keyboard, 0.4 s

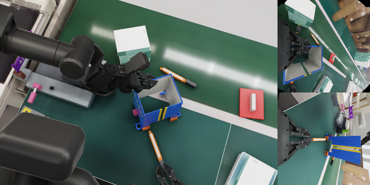R 94 1168 119, -29 52 81, 94 0 34, 16. L 51 1006 401, 66 72 22, 32 0 -95, 4. Camera 1200, 0 94 34, 100 0 0

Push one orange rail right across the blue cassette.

R> x16 L> a1 f4 s4 k1 x4
